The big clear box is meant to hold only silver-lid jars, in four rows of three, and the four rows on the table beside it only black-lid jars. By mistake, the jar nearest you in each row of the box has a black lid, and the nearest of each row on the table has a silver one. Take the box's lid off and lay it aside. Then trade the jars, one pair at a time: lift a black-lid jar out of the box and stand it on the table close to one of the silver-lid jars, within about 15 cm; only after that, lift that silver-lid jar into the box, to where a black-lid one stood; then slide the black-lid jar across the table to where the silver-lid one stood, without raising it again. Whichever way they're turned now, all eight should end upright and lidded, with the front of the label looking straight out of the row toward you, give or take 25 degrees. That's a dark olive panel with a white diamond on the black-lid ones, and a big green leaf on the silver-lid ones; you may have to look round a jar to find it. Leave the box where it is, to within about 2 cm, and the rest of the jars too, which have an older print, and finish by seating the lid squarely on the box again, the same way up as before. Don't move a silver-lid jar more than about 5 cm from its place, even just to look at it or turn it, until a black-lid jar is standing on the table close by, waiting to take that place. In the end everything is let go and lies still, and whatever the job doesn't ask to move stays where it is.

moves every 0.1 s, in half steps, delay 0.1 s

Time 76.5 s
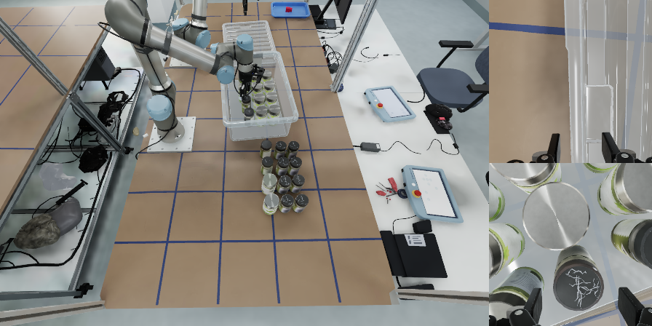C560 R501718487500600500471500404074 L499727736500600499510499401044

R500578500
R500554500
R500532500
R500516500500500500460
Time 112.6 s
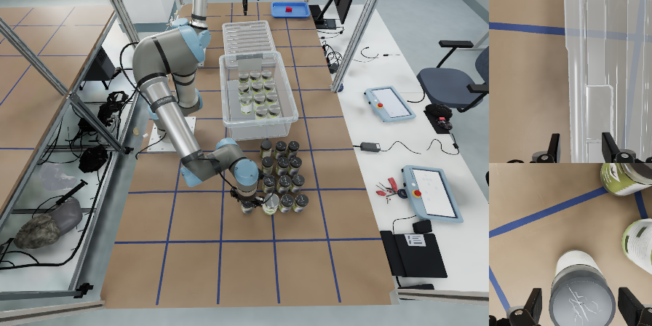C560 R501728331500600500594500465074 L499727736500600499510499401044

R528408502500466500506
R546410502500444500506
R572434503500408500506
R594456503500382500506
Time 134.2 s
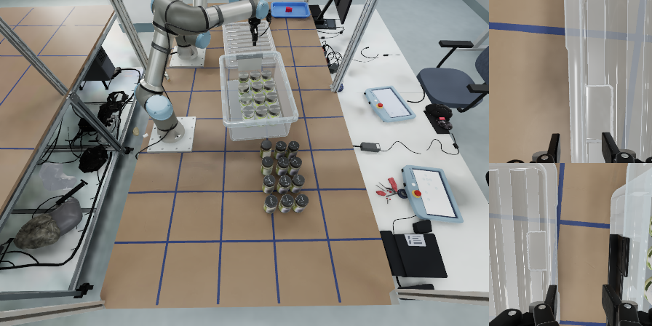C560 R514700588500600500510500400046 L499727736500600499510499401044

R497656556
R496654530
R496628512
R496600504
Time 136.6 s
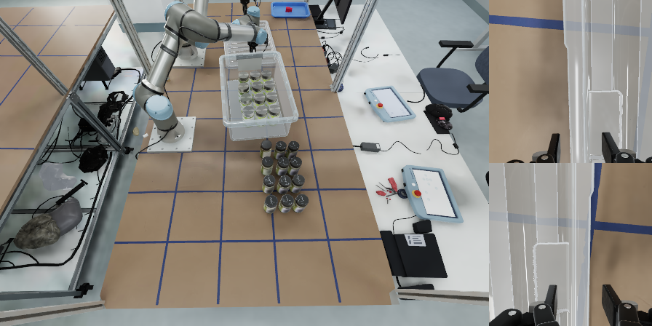C560 R513739598500600499510499400046 L499739736500600499510499401044

R502540500 L500542498
R502524500 L500528498
R502512500502500500460 L500516498500500500460
R502506500502500500460 L500508498500500500460
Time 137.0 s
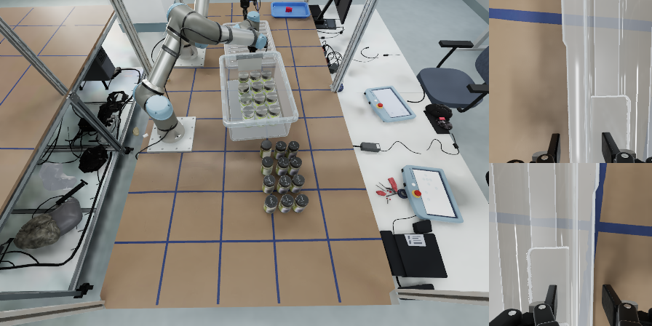C560 R513745598500600499510499400046 L499744736500600499510499401044

R502502500500500500460 L500504498500500500460
hold
R500498500500500500469 L500500498500500500465
R500496502500500500476 L500500496500500500476
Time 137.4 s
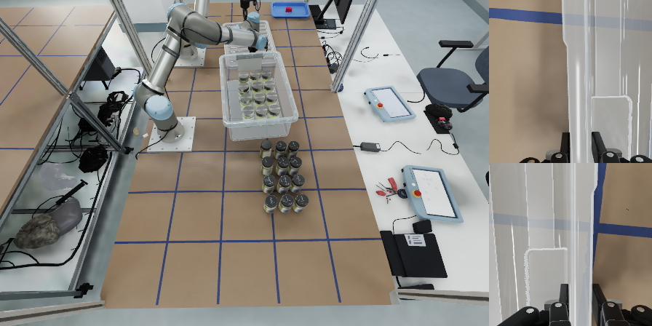C560 R513746597500600500510500400024 L499745736500600500510500401024

R500482502500500500476 L500486496500500500476
R500470502500500500477 L500474496500500500476
R500444502 L500448496
R500420502 L502424498
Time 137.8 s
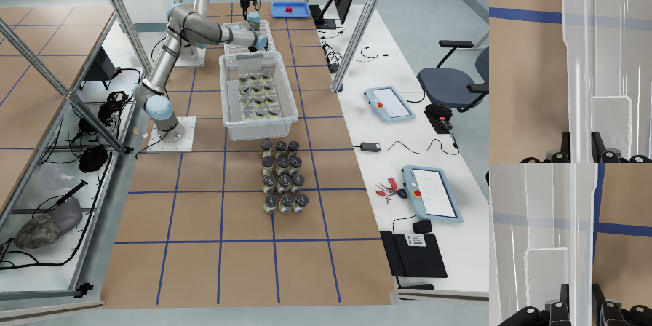C560 R513745597499600499510499400024 L499744736500600500510500401023

R502416504 L502424498
R500424504 L502430498
R500442504 L502450498
R500460504 L502466498
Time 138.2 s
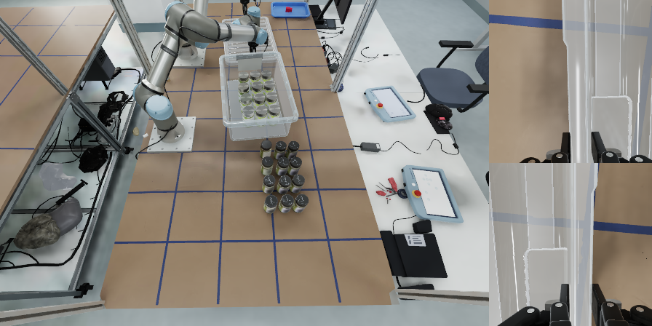C560 R513737597499600499510499400024 L499736736500600500510500401023

R500472504 L502480500
R500480504 L502488500
R500484504 L502492500
R500486504 L502494500
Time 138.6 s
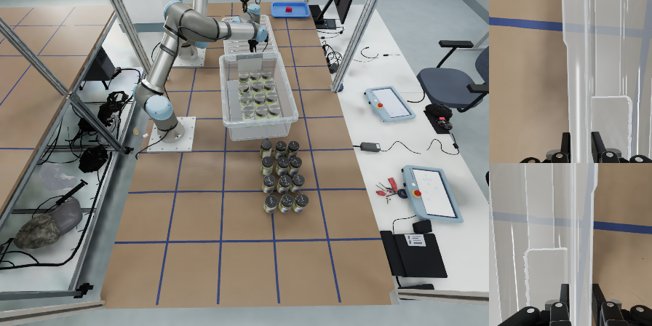C560 R513735597499600499510499400024 L499734736500600500510500401023

R500488504 L502494500
R500488504 L502494500
R500492504 L502496498
R500494504
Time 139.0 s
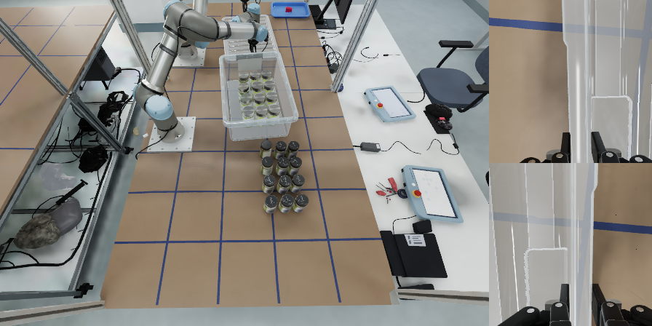C560 R513734597500600499510499400024 L499733736500600500510500401023

R500496504
R500496504
R500496504
R500498504
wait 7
R498484502 L500484498
R498468502 L500470498
R498422502 L500424498
R498382502 L500384498
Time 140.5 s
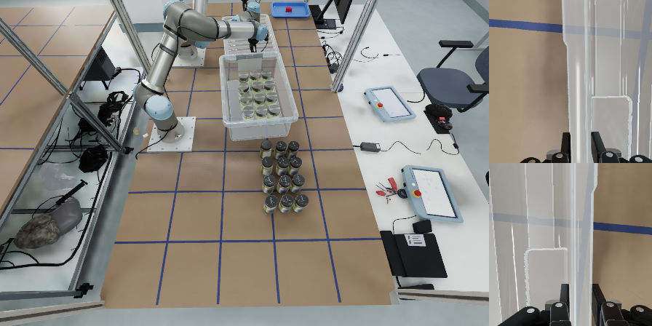C560 R513732597500600499510499400024 L499731736500600500510500401023

R500338498 L502340492
R500306492 L502308486
R500302464 L502304460
R501306438 L503308432
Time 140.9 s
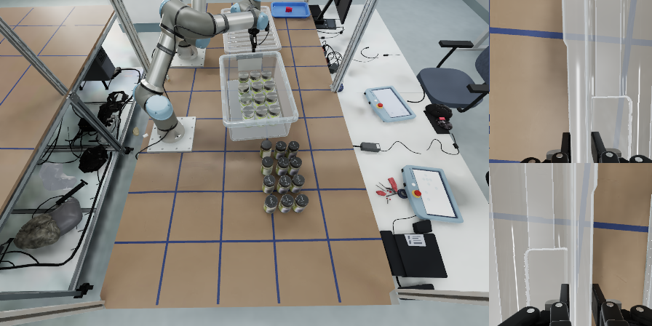C560 R513715597500600499510499400024 L499714736500600500510500401023

R503350392 L503354386
R505394354 L505396348
R506436320 L506438314
R506468294 L506470290
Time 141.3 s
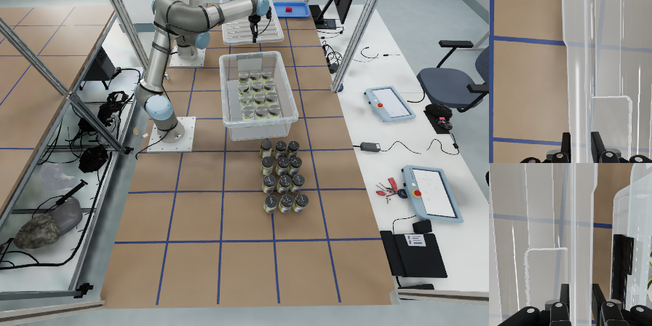C560 R514695585500600499510499400024 L500695724500600500510500401023

R506486282 L506486276
R506494274 L506496268
R506500270 L506500264
R506502268 L506502264
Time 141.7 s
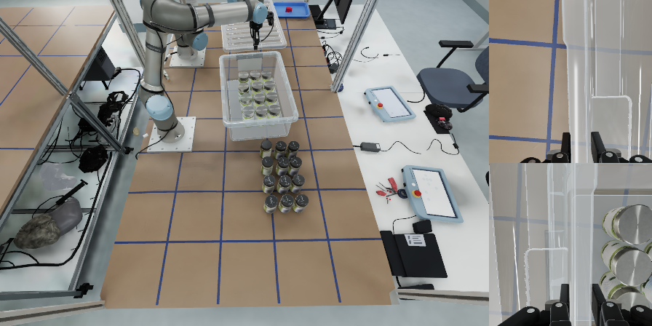C560 R515692559500600499510499400024 L501692698500600500510500401023

R506502268 L506502262
R504502268 L506502262
R504502268 L506502262
R504502270 L506502262
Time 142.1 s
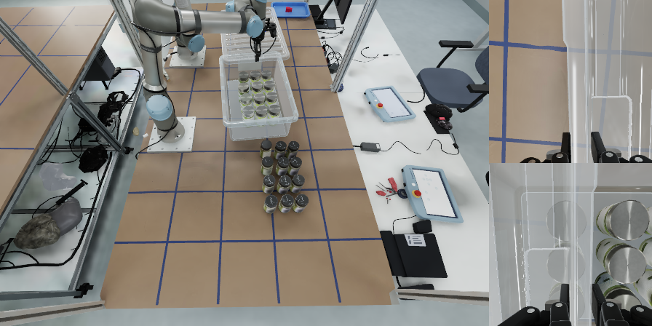C560 R517692531500600499510499400024 L502691670500600500510500401023

R506502270 L506502262
R506502270 L506502264
R506502270 L504502264
R506504270 L504502262
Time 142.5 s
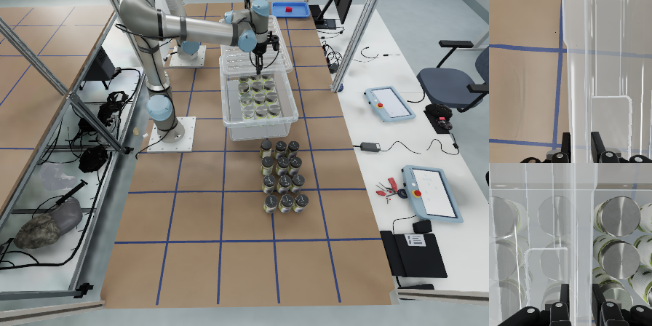C560 R518692503500600499510499400024 L504691642500600500510500401023

R504504268 L504502262
R504504268 L504502262
R504502268 L506502262
R506502270 L508500264
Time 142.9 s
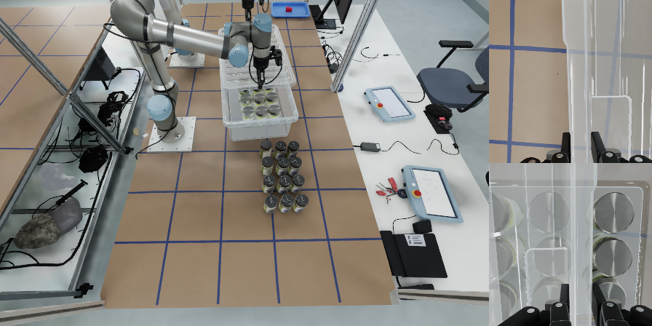C560 R519692474500600499510499400024 L504691613500600500510500401023

R506504276 L508502270
R504504284 L508502278
R502516316 L506514308
R502526344 L504524338
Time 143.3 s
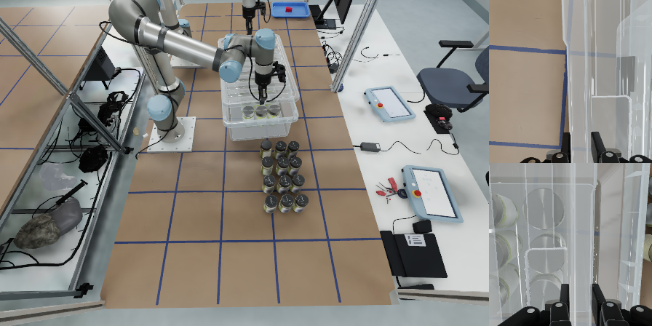C560 R520692447500600499510499400024 L505692586500600500510500401023

R501542394 L503540388
R499556434 L503552428
R498560466 L504554460
R498560484 L502554478
